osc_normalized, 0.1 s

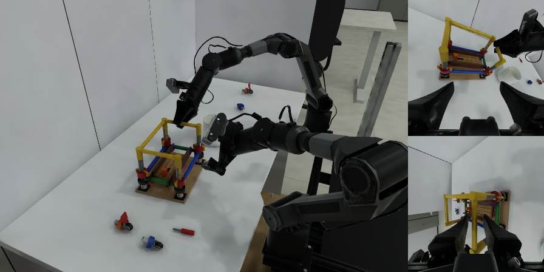R 384 103 144, 19 72 -67, 8 -69 -72, 31. L 227 195 143, 73 -30 -61, -3 -91 41, 98. Camera -31 842 643, 34 -77 -55, -91 -41 0

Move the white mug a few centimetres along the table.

[-0.017, -0.064, 0.063, -0.010, -0.002, 0.006, 0.37, 0.000, 0.000, 0.000, 0.000, 0.000, 0.000, -1.00]
